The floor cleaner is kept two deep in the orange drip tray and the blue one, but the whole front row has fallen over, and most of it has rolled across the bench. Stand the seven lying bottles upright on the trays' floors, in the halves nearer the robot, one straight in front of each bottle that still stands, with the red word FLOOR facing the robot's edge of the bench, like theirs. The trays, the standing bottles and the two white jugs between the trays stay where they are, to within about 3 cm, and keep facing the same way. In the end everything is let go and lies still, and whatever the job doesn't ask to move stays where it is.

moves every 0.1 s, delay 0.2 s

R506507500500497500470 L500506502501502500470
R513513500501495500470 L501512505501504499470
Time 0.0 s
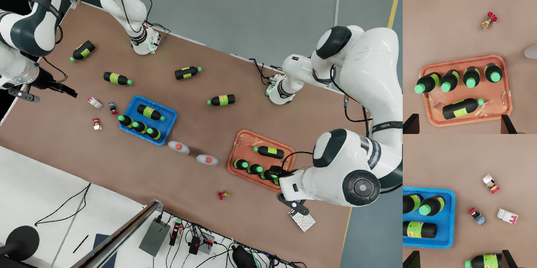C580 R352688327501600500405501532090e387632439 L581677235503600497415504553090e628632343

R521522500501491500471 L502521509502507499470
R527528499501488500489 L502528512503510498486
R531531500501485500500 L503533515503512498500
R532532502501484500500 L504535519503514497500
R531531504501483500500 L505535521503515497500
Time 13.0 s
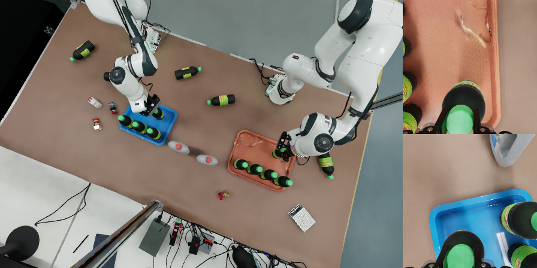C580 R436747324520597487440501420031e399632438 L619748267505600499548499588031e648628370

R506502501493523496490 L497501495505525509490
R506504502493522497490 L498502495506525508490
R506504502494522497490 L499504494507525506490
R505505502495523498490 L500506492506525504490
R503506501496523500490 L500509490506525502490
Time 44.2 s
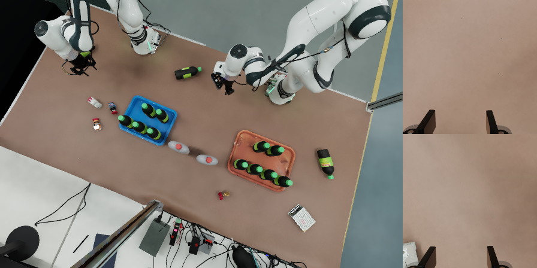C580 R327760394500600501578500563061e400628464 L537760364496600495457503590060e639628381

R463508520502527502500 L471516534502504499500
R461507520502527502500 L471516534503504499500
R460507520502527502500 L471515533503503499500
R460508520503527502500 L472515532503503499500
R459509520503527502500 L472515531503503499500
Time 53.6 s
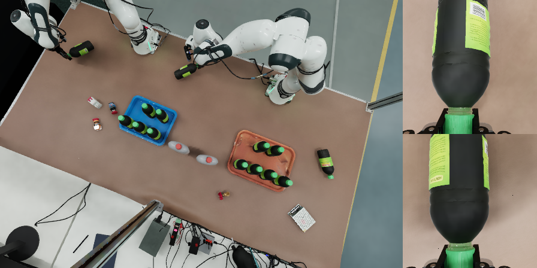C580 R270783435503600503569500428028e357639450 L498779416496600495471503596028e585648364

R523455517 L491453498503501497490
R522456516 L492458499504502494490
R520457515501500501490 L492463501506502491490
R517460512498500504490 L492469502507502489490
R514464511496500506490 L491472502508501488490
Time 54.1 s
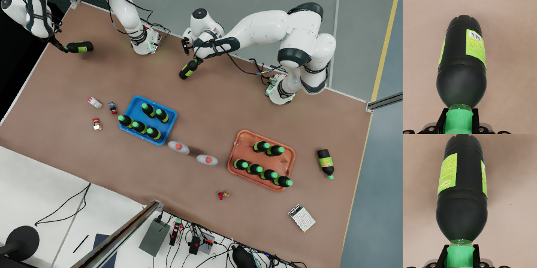C580 R274768439504600502570499428028e369633456 L497763414499600495471505596028e592643364

R513467511495499508490 L490475504509501488490
R512469509493499510490 L489479506510501488490
R510469507491500511490 L488482508510502488490
R509469505490500512490 L487484509511502488490
R508467505489500512490 L487485510511501488490
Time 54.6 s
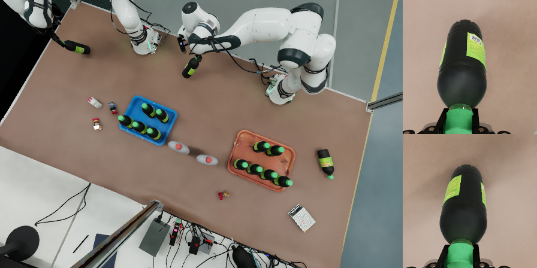C580 R277758442497600496570500429028e380630462 L498753412512599496471507595028e591643364

R507466504489500512490 L487485510511501488490
R506467504490500512490 L487485510511501489490
R506468503491500511490e541501526 L487486510511501490490
R505475501494500508490e532502521 L487491511510501493490
R504481498496500506490 L488496510509501495490
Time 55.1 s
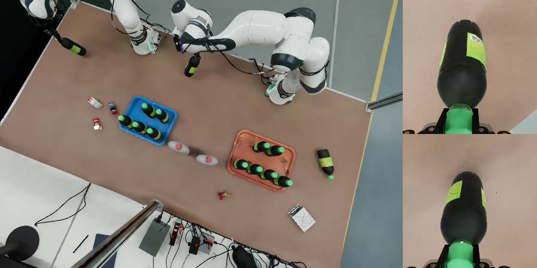C580 R278750443485598484570499428028e392628468 L498747412525597500472508596028e587647363

R503486496498500504490 L490499510508501497490
R501489496499500503490 L491500509508501498490
R499490498499500503490 L492500508508501498490
R498490499499500503490 L492500508508501498490
R499490499499500503490 L492500506506501498490
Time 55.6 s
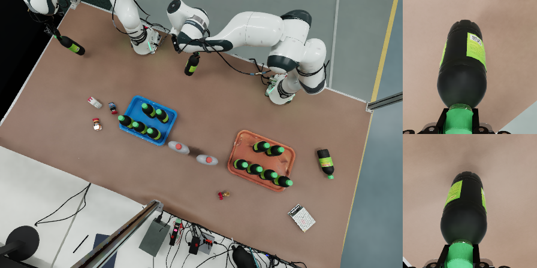C580 R279747443482596481570499429028e397629472 L497745413528596502472506596028e584650363

R500492499 L493501503505501498490
R502495500 L496501501503500499490
R502498500
R501501501
R499502501 L502498500
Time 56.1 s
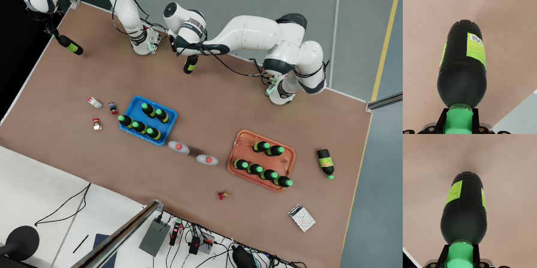C580 R279744443479596479570500429028e399629473 L495745414530595508473501596028e581652362

R498502501 L502497500
R498502501 L502498499
R498501501 L502499498
R498501502 L502499497
R498502502 L502499497
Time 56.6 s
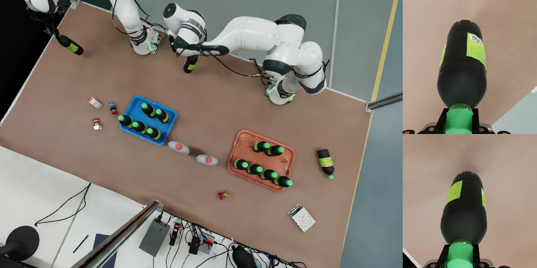C580 R280744443479595479570500429028e400629473 L495745415530595508473500596028e581653361

R498501501 L502499497
R498501501 L502499497
R498501500 L502499497
R498501500 L502499498
R498501500 L502500498
R498501500 L502501498
R498501500 L502501499
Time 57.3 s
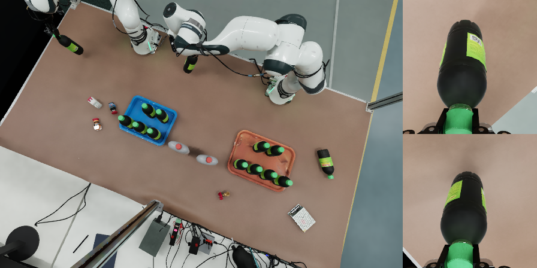C580 R279744443479596479570500429028e400629473 L495745415530595508473500596028e581652361

R498501500
hold
hold
L499501501
L498501501
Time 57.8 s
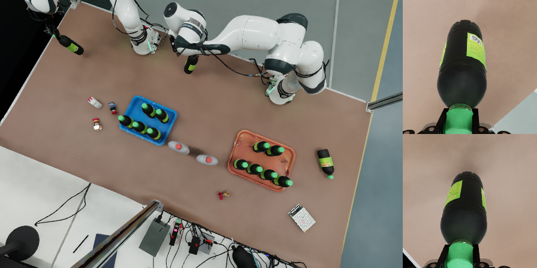C580 R279744443479596480570500429028e399629473 L495745414530595507473501596028e582652361

L498501501
L498500502
L499500502
hold
hold
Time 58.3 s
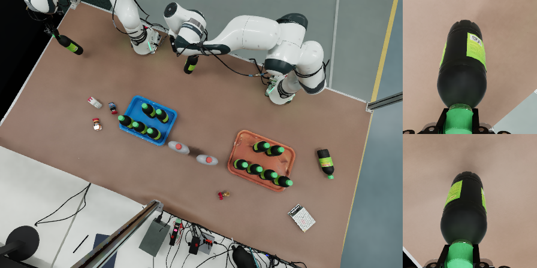C580 R279744443479596480570500428028e399629473 L495745414530595507473501596028e582651361

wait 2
R508497494500495500490 L504500494
R515495488500490500490 L507499488500499499490
R525491479499483500490 L513498479500498498490
R534487474499477501490 L517497471501497498490
R540482471498473501490 L521496465501497498490
R545480470497471502490 L523495462501498498490
R547481471496471502490 L525495462501498498490
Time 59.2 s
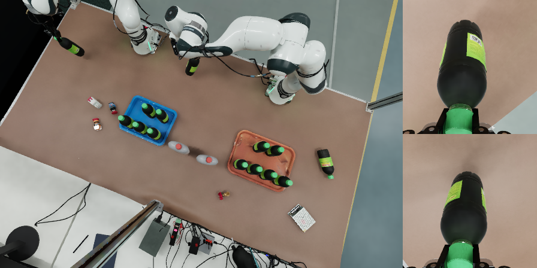C580 R283744437483596479580501439028e400629474 L498745410531595509469501595028e585649360

R548483472495470502490 L526495463501498498490
R547485474495470502490 L526495464502498499490
R546487474495470502490 L526495465502499499490
R544488474495470501490 L526495465502499499490
R543488474495470501490 L526495465502499498490
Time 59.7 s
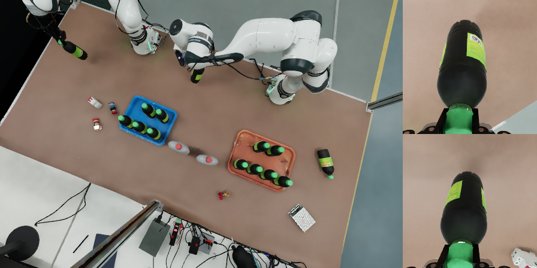C580 R295738426491596473595501470028e407631480 L506744396534593512463502593028e593643356

R542489475495470501490 L525495466502498498490
R541489475495470501490 L524495466502498498490
R541489475495470500490 L525495466502498498490
R540489475495470500490 L525495466502499498490
R539488476494470500490 L526494466502499498490
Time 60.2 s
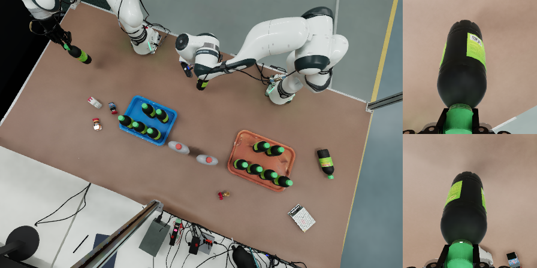C580 R307736417501595470600500505028e409633486 L514743384536592516457502590028e601638355

R537487476494470500490 L526494466502499497490
R536487476494470499490e498504512 L527493466503498497490
R536486475494470499490e496502509 L527493466503498497490
R536487475494470498490 L527493467503498497490
R536487473494470497490 L527494467503499497490
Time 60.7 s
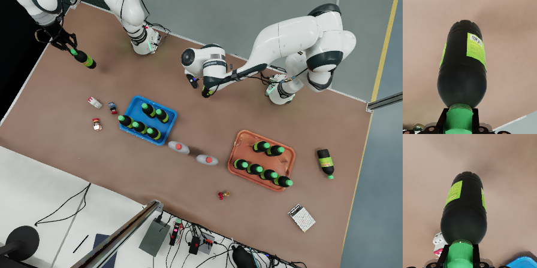C580 R319734408512595471592500540028e407634490 L522743371537591520451501587028e608635356

R536488471494470497490 L527493468503499497490
R535488470494470496490 L527493469504499496490
R534490470494470496490 L527493469504498496490
R533492470495470495490 L527494469504498496490
R532493470495471494490 L527495469504498497490
